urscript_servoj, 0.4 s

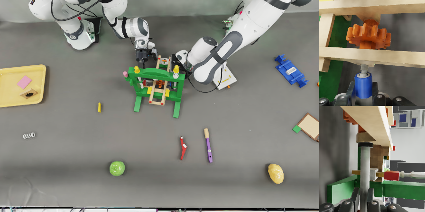R joints 55 40 23 -133 -105 90 78, 320 -103 60, 98 -1 -19, 19 -3 98, 12. L joints -8 32 -28 -127 107 182 -43, 359 81 47, 20 -45 -87, -97 1 -22, 22. Camera 827 39 1061, -32 -4 -95, 0 100 -4
servoj([0.9637, 0.6897, 0.4089, -2.3223, -1.8362, 1.5631, 1.3541]) # right
rq_move(218) # right
servoj([-0.1390, 0.5588, -0.4950, -2.2234, 1.8632, 3.1728, -0.7591]) # left
rq_move(188) # left

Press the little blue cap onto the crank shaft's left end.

servoj([0.9637, 0.6880, 0.4025, -2.3164, -1.8845, 1.5826, 1.3572]) # right
rq_move(255) # right
servoj([-0.2091, 0.4916, -0.4641, -2.3081, 1.4227, 3.1068, -0.3549]) # left
rq_move(255) # left
